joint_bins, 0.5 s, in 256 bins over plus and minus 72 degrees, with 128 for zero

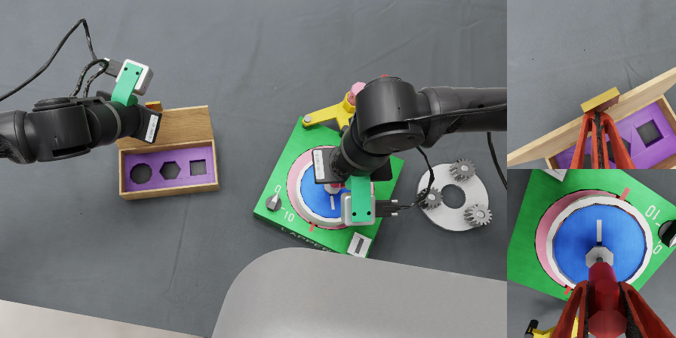R joints 35 164 -64 -8 -91 -90, 371 -39 172, 2 2 -100, -19 98 2, 22. L joints -24 118 -49 48 64 -64, 445 299 149, 54 -14 -83, -25 -97 0, 0. Camera 160 73 787, 31 4 -95, 13 -99 0

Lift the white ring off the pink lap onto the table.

128 128 128 128 128 128 20 133 123 146 128 140 122 0
